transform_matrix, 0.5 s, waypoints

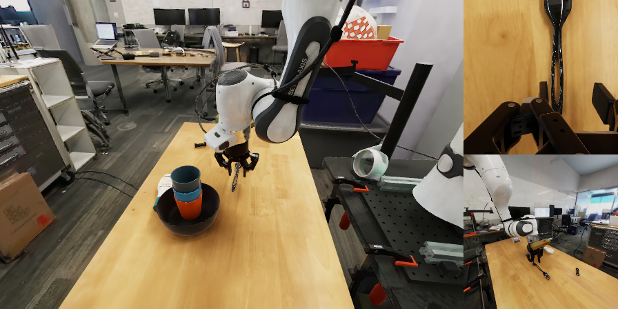R 520 -154 46, -2 -23 -97, -100 6 1, 47. Camera 458 451 507, 11 -84 -54, -99 -13 0
matrix: -0.058 -0.998 -0.021 0.520 -0.971 0.061 -0.233 -0.154 0.234 0.007 -0.972 0.046; gripper: 0.047

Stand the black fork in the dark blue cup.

matrix: -0.035 -0.999 -0.008 0.529 -0.965 0.035 -0.261 -0.160 0.261 -0.002 -0.965 0.029
